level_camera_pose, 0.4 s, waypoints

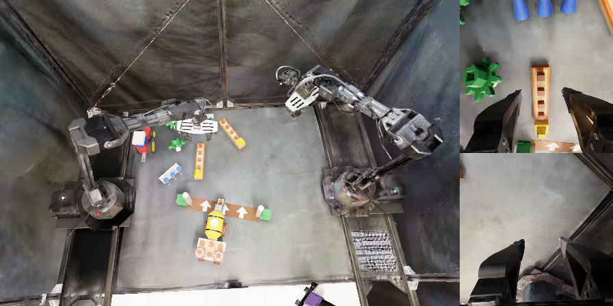R 258 857 559, 0 100 0, 78 0 62, 47. L -128 963 496, -1 100 -1, 100 1 -1, 56. Camera 1033, 0 91 42, 100 0 0
R564714390500600500578500562047 L468741374499600499600501499056

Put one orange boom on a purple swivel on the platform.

L468755374500600499600500499057
